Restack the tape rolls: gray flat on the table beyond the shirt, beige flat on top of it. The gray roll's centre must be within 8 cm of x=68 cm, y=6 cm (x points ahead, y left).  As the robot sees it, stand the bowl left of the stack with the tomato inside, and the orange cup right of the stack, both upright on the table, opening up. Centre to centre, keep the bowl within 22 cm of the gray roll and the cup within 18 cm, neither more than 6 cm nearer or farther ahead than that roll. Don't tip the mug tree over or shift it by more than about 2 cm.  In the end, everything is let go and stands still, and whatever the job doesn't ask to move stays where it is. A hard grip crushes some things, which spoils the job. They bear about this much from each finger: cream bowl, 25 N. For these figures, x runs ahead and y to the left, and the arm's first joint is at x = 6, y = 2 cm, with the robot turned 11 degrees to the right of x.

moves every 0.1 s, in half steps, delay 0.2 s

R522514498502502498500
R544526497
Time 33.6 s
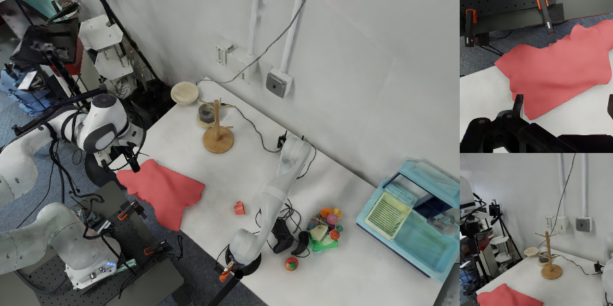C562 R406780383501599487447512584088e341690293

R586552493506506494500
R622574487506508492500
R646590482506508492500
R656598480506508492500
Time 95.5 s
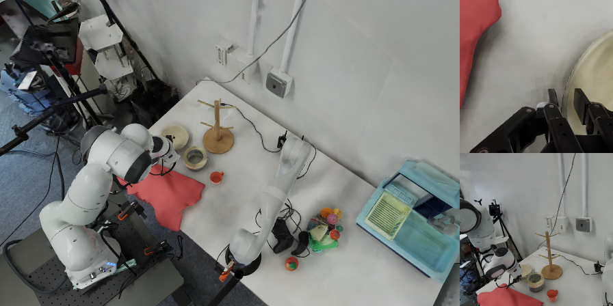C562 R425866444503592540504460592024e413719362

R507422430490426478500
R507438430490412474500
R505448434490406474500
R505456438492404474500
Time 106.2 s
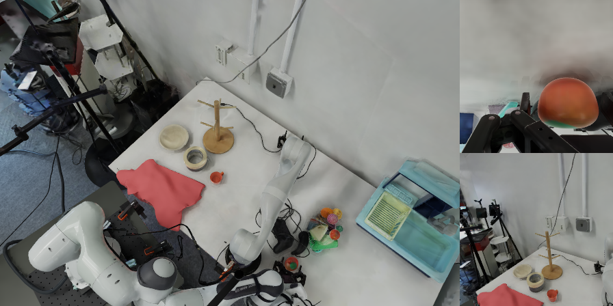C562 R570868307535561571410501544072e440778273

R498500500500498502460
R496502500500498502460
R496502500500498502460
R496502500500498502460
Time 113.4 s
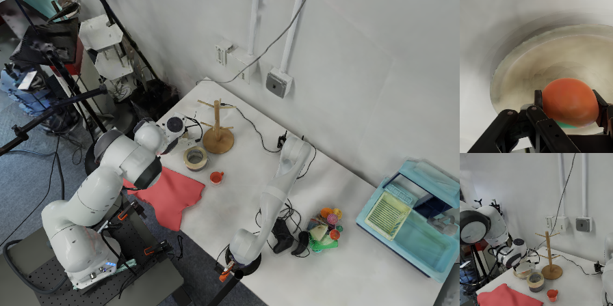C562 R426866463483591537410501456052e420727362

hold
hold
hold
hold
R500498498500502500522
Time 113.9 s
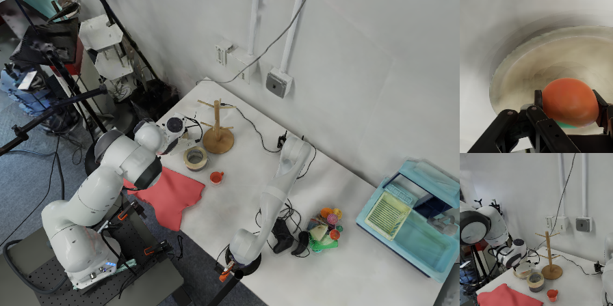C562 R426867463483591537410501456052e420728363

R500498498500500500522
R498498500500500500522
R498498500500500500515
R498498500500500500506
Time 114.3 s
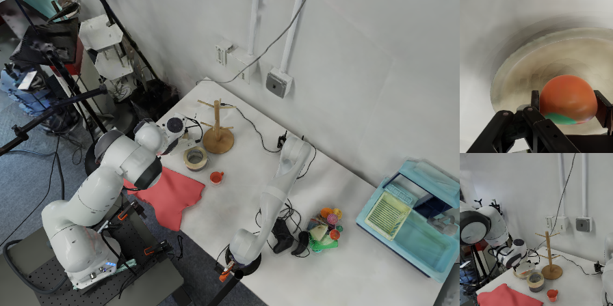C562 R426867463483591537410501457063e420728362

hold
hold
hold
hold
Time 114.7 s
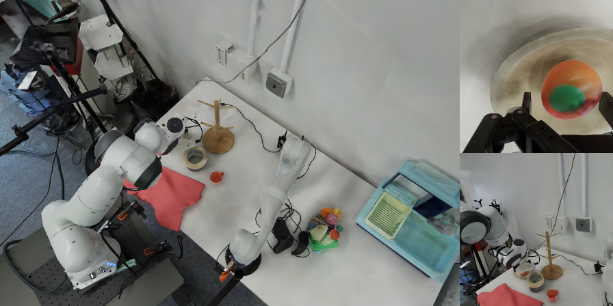C562 R426867463483591537410501457074e420728362

hold
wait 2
R500470498
R502442496
R506390488
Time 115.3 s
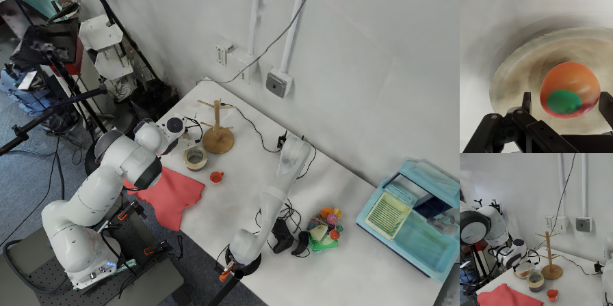C562 R426866463483591538410501457074e420727362

R508348476
R510346462
R511358450
R503408454494500502500
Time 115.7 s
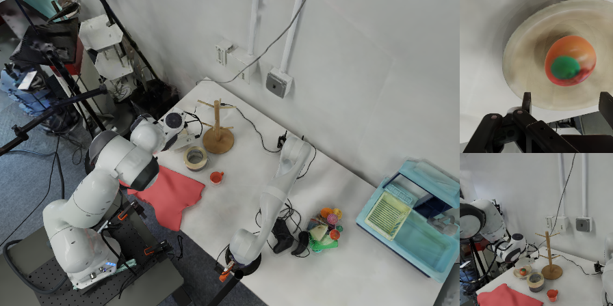C562 R427853465483590540410502457074e419720358

R496452464494500502500
R490484476
R490498488
R492498494498502506500
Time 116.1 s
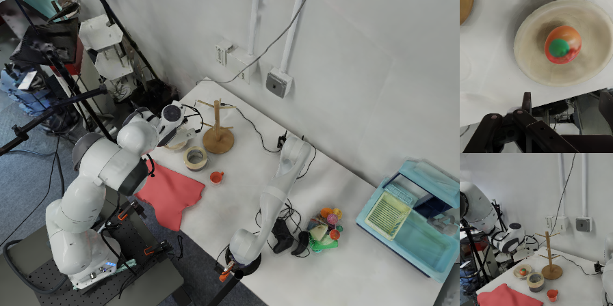C562 R429839460485591539410503456074e414709350

R496494498
R498494500
R500492500
R502494500
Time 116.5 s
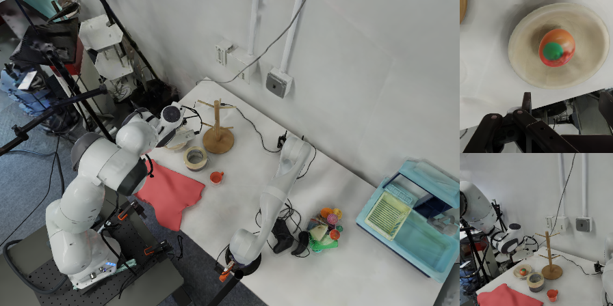C562 R428839459484591538409501458074e414709349

R502494502
hold
hold
hold
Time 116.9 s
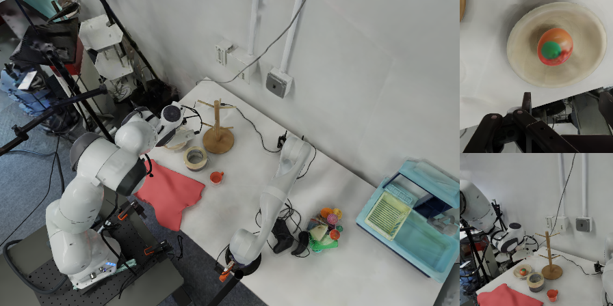C562 R428838459483591538410501457074e413708349

hold
hold
hold
hold
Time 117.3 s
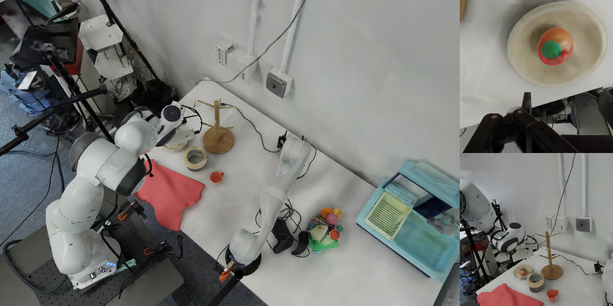C562 R428838459483591538410501457074e413708349

hold
hold
hold
hold
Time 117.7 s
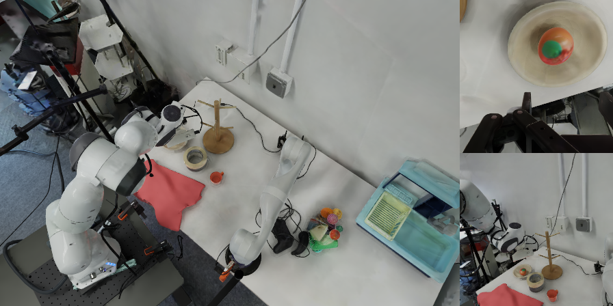C562 R428838459483591538410501457074e413708349

hold
hold
hold
hold
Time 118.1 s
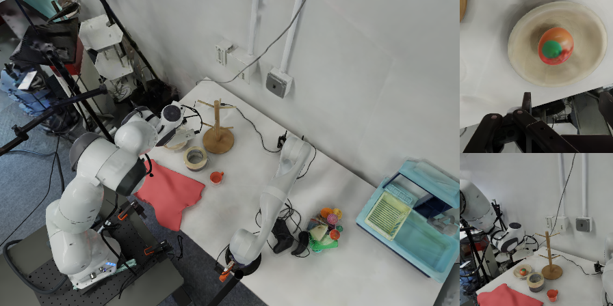C562 R428838459483591538410501457074e413708349

hold
hold
hold
hold
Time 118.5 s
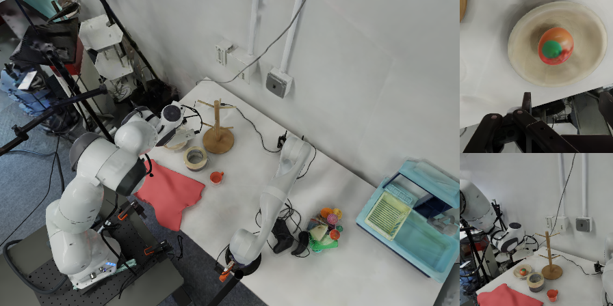C562 R428838459483591538410501457074e413708349

done
